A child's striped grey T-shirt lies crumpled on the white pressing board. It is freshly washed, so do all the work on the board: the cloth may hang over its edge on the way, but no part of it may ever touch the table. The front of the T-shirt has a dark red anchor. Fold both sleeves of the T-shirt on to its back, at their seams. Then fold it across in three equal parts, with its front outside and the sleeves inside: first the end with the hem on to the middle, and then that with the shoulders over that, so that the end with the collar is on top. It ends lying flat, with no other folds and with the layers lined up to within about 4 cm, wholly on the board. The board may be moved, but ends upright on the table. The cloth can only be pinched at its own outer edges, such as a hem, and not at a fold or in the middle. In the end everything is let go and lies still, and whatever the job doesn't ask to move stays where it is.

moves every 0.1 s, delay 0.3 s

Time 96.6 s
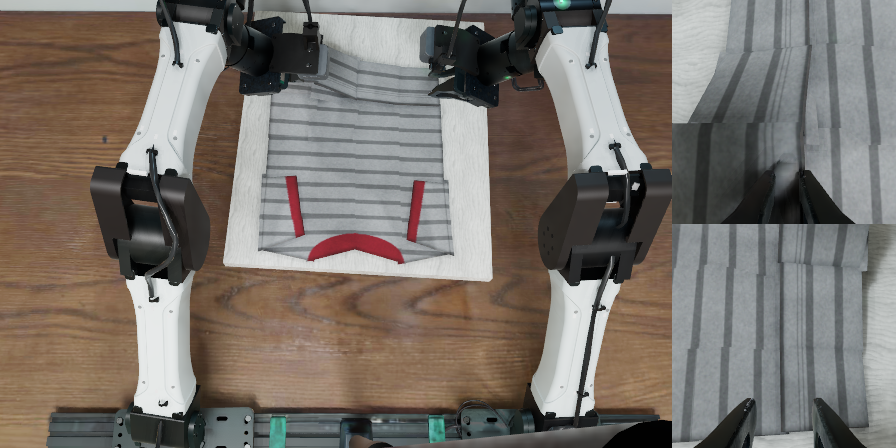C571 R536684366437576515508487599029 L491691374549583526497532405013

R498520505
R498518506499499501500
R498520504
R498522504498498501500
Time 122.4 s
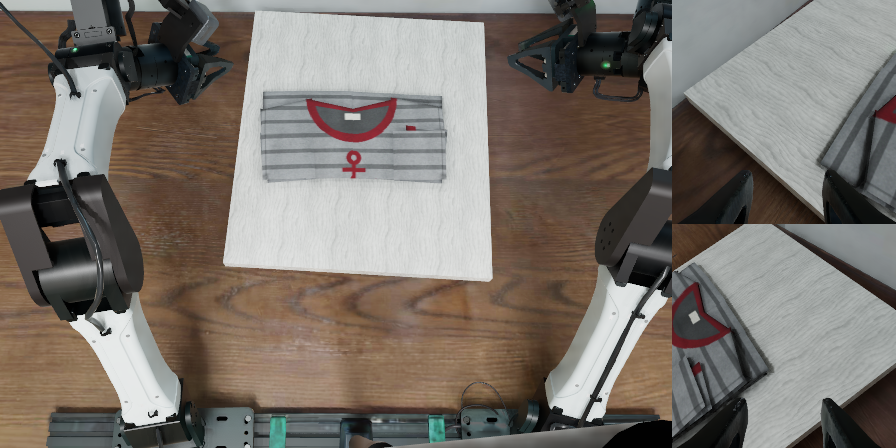C571 R565671374422550539557531576037 L464685381565558549562497422034

R500510501 L500503500
R500510501 L500503500
R501510501 L500503500
R501510501 L500503500
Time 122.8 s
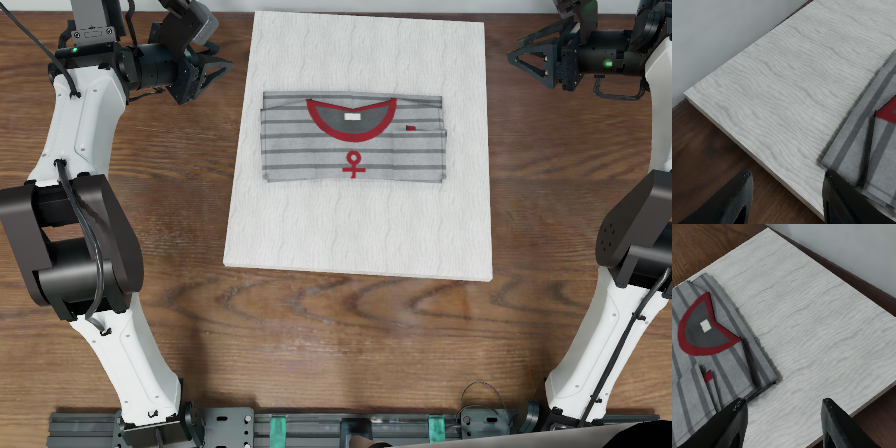C571 R564669373420547538556532577037 L464685381565558549562497422035

R501509501 L500503500
R500506501 L500502500
R500503500
hold
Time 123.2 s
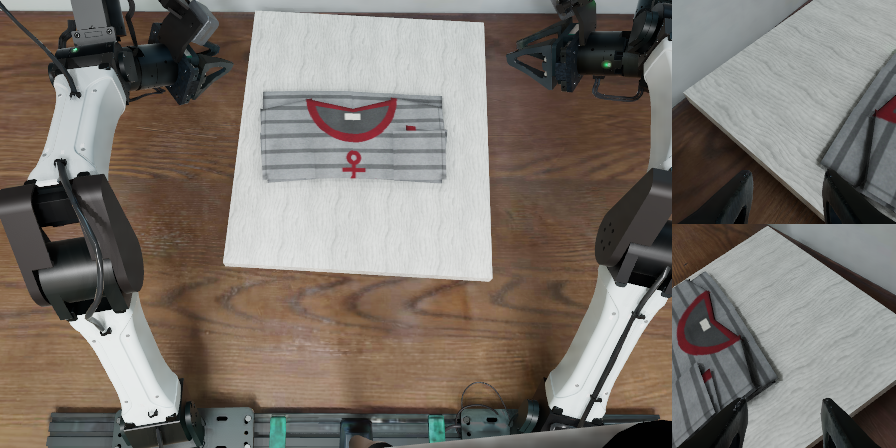C571 R564670374420547538555532577037 L464686381565558549562497422035

hold
R490506495501494496491
R480511490503488494491
R473515487506482491488
R467514488510479489492
